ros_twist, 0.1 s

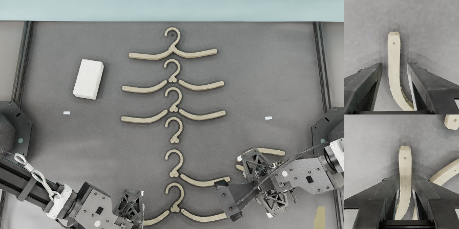R -99 -219 17, 1 0 -100, 90 44 0, 10. L -198 86 16, 1 1 -100, 100 -10 1, 25. Camera -154 -12 818, 28 1 -96, 2 -100 0

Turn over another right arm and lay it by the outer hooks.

right_twist: {linear: {x: 0.012, y: 0.029, z: 0.127}, angular: {x: 0.25, y: 0.08, z: -0.10}}
right_gripper: {position: 0.000}
left_twist: {linear: {x: 0.018, y: 0.000, z: 0.112}, angular: {x: -0.14, y: 0.09, z: 0.26}}
left_gripper: {position: 0.026}
